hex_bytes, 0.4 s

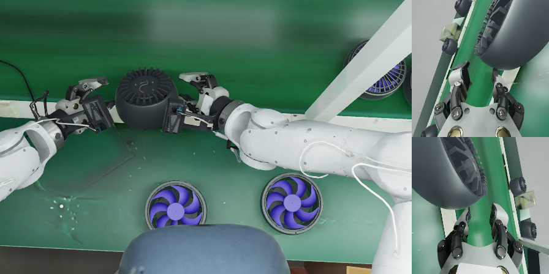R -45 1173 299, -65 52 56, 21 -58 79, 45. L -216 1171 284, 62 43 65, 35 59 -73, 45. Camera 1288, 0 99 16, 100 0 0

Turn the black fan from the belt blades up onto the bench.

91260F7689557F2A08A077DB9875F27577B95A59FA
